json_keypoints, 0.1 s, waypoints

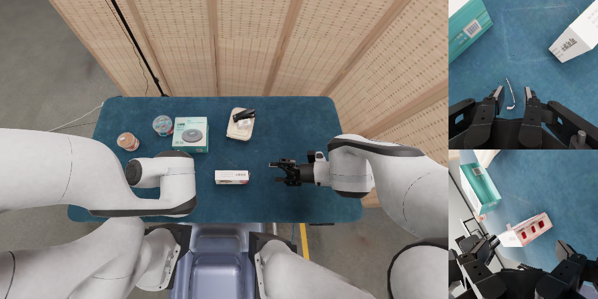R 336 -210 140, 8 83 -55, -44 -47 -77, 85. L 305 156 97, 23 -22 -95, -66 -75 2, 27. Camera 149 -20 833, 36 4 -93, 9 -100 0
{"right": {"points": [326.4, -309.6, 206.4, 358.6, -185.3, 180.7, 312.5, -234.3, 100.2]}, "left": {"points": [277.3, 182.8, 211.2, 289.1, 138.4, 97.8, 320.0, 173.8, 96.9]}}

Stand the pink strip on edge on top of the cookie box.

{"right": {"points": [326.2, -309.4, 206.4, 358.3, -185.1, 180.7, 312.9, -234.4, 99.9]}, "left": {"points": [286.6, 176.7, 202.9, 289.4, 138.5, 86.2, 319.0, 181.7, 84.6]}}
